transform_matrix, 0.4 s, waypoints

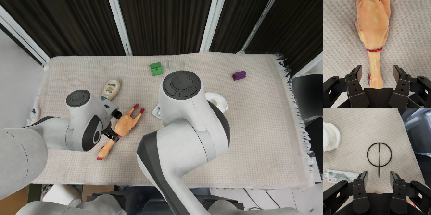R 288 -35 280, 0 0 -100, -91 41 -1, 42. L 315 251 98, -8 0 -100, -55 -84 4, 58. Camera 118 -14 888, 40 4 -92, 4 -100 -3
right matrix: -0.408 -0.913 0.005 0.288 -0.913 0.408 -0.005 -0.035 0.002 -0.006 -1.000 0.280; gripper: 0.042
left matrix: 0.833 -0.547 -0.080 0.315 -0.549 -0.836 -0.001 0.251 -0.066 0.045 -0.997 0.098; gripper: 0.058

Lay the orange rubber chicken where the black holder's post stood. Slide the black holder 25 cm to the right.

right matrix: -0.406 -0.914 0.005 0.287 -0.914 0.406 -0.005 -0.035 0.003 -0.006 -1.000 0.278
left matrix: 0.831 -0.549 -0.088 0.316 -0.552 -0.834 0.001 0.251 -0.074 0.048 -0.996 0.098
